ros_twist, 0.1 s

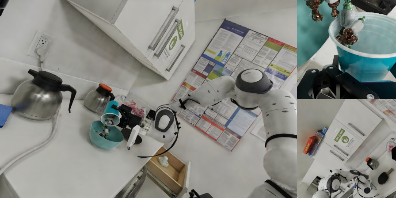R 658 225 132, 71 68 -17, -23 46 86, 78. Camera 48 656 384, 70 -70 -12, -55 -64 53

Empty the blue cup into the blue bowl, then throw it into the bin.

twist: {linear: {x: -0.027, y: 0.024, z: 0.000}, angular: {x: -0.37, y: -0.35, z: 0.09}}
gripper: {position: 0.078}
